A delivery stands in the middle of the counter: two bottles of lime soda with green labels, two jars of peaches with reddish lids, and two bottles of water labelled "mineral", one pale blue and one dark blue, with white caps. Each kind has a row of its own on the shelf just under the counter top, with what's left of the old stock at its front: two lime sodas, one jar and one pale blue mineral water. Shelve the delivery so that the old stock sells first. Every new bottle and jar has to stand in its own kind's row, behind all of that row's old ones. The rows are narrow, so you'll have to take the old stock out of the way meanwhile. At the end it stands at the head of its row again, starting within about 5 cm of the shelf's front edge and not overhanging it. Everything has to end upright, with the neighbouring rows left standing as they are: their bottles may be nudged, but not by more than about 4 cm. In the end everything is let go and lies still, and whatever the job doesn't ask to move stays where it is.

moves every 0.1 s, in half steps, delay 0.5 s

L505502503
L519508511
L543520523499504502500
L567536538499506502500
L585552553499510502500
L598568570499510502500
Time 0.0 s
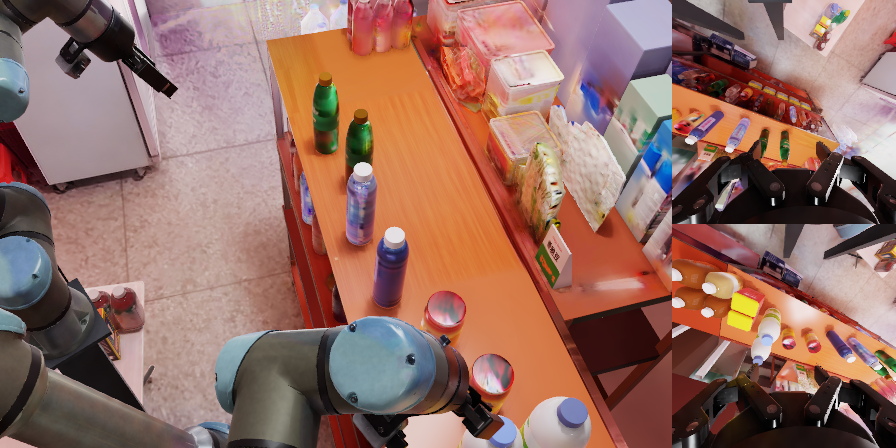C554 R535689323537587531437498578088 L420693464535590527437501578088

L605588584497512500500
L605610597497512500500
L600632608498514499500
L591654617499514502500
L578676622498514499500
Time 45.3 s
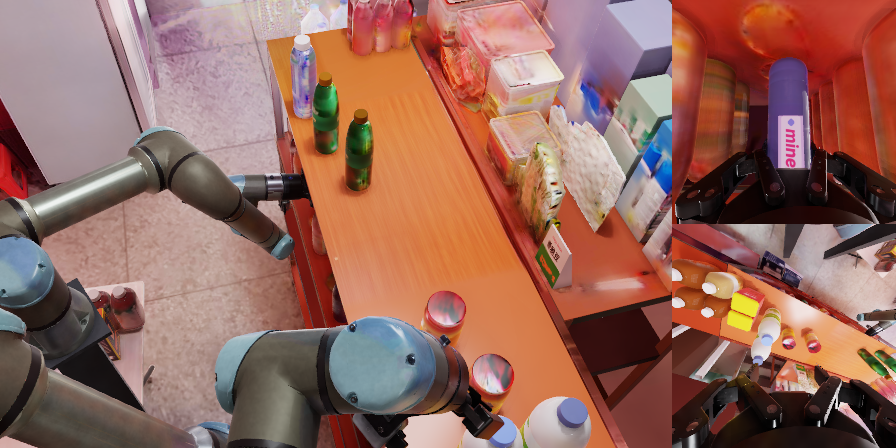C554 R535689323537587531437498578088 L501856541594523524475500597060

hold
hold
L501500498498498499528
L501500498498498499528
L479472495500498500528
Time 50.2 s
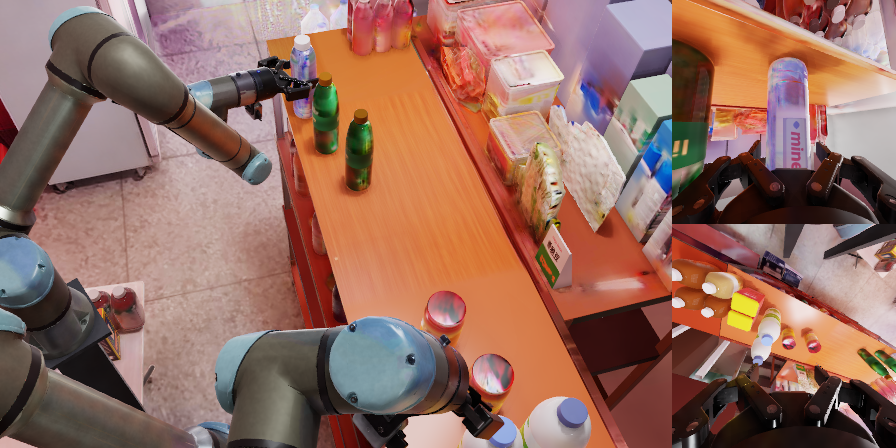C554 R535689323537587531437498578088 L482762554578523558440500580088

L500498500500500500460
L500498500500500500460
L497466498500500500460
L492434494500502500460
L467414474500510500460
L442422457500518500490
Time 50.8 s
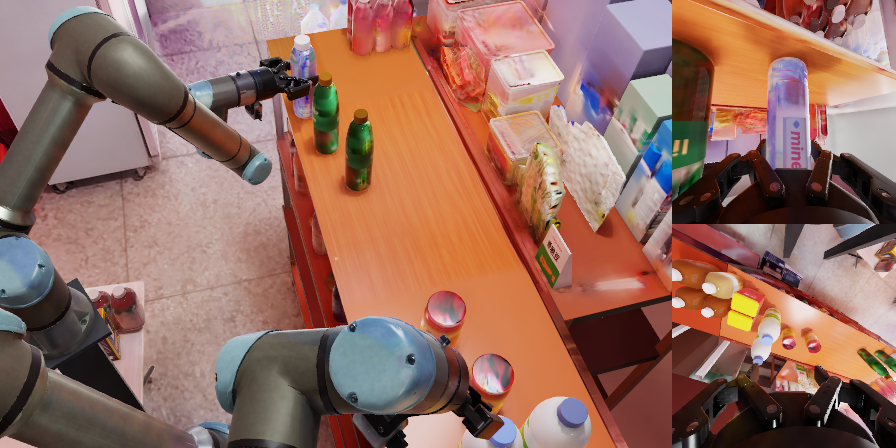C554 R535689323537587531437498578088 L482762554578522558440500580066

L433438450500520500490
L439446454500518500490
L465470473500510500490
L485486490
L502500501
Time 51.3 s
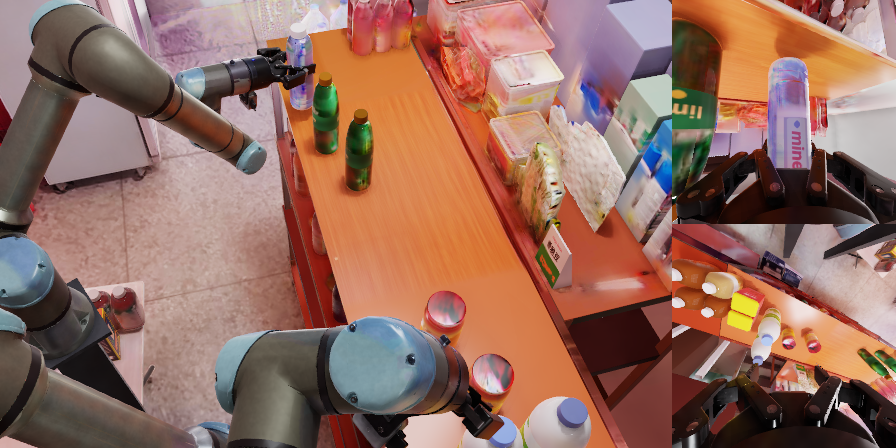C554 R535689323537587531437498578088 L478751551580523555443500582059

L502500501
hold
hold
L482526504
L431588510502504501490
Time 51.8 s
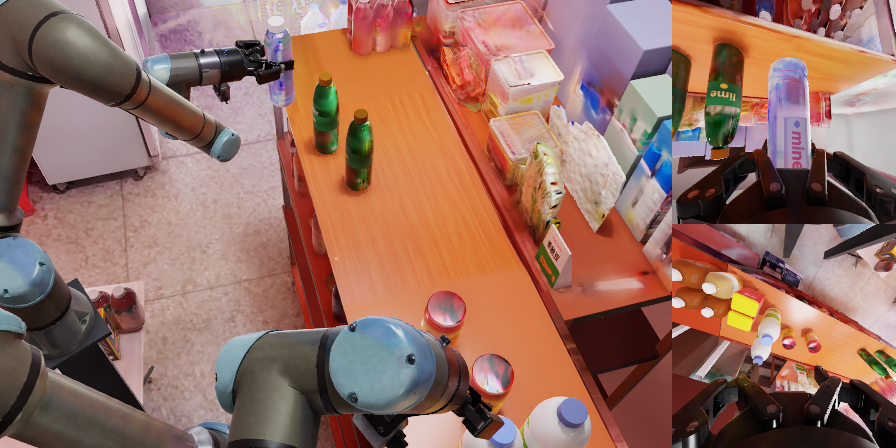C554 R535689323537587531437498578088 L469743545585523547451501587059

L362666508500506503490
L306718490500508503490
L366648485
L365638465498504499490
L375620448500506497490
L366626444
L440554467
L484512491
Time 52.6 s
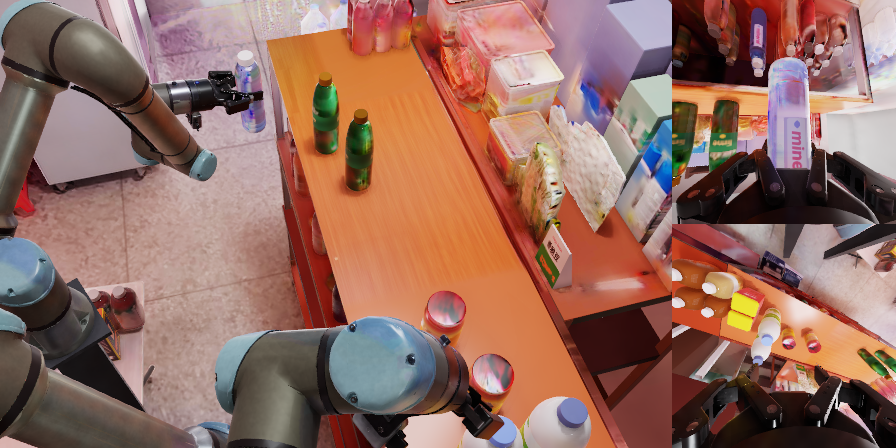C554 R535689323537587531437498578088 L445771545586524544454500589059

hold
hold
hold
L509508504
L536534518
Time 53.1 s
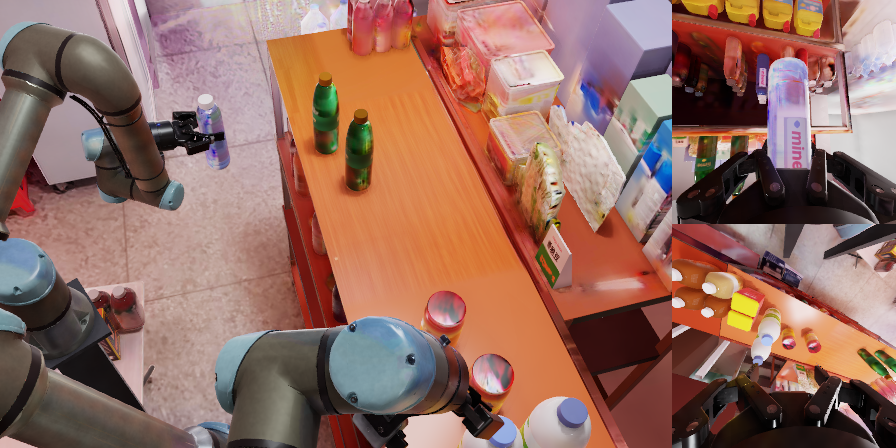C554 R535689323537587531437498578088 L423793536588523542457500590059

L574574533
L613612541
L641638536499500502490
L659656525
L665666507
L661666487
L646654471
L620632463
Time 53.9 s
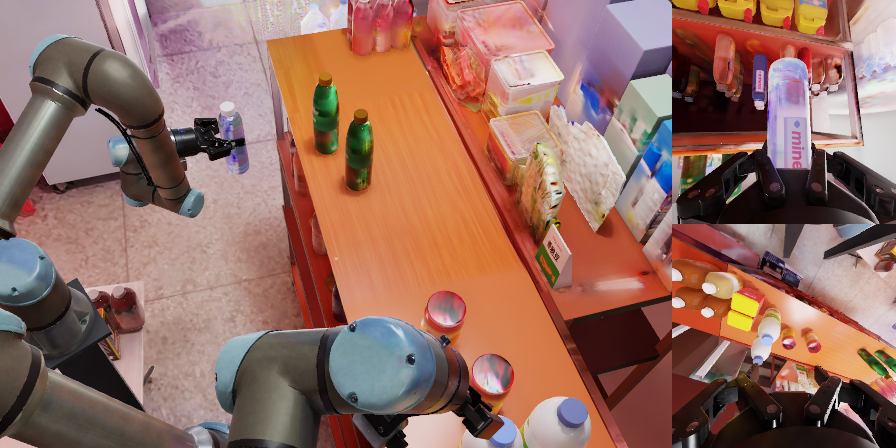C554 R535689323537587531437498578088 L438807542588523542457500590059

L588604462
L553566474
L522532486
L502508497
hold
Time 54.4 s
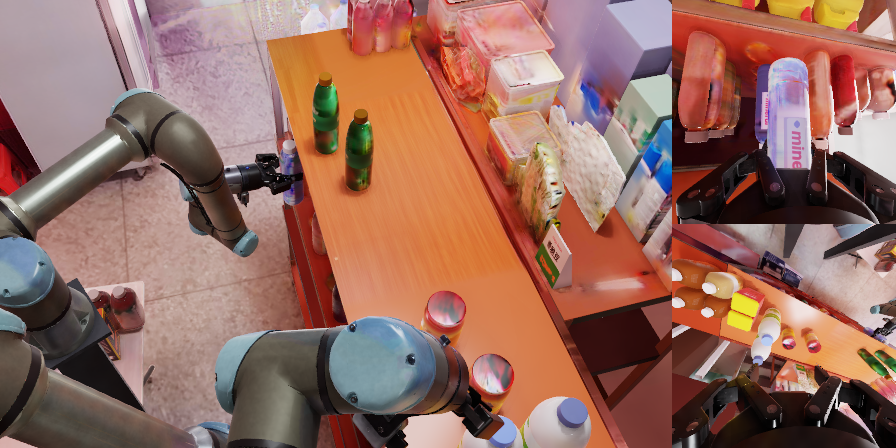C554 R535689323537587531437498578088 L473842542588523542457500590059

hold
hold
hold
L506502499501508498490
L508504499501516498490
